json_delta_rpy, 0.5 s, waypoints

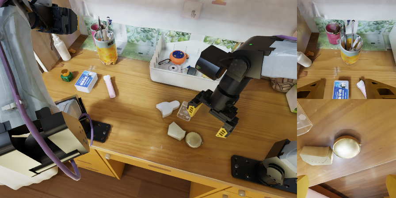R 78 -98 98, -24 13 -96, -50 -86 1, 83. L 190 363 293, 83 4 -56, 5 -100 1, 42. Camera -198 20 560, 56 13 -82, 25 -97 1

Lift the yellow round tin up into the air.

{"right": {"position": {"x": 0.2, "y": 0.1, "z": 0.1}, "grip": 0.90}, "left": {"position": {"x": 0.5, "y": -3.3, "z": 8.1}, "rotation": {"roll": 0.1, "pitch": -1.0, "yaw": -1.6}, "grip": 0.46}}
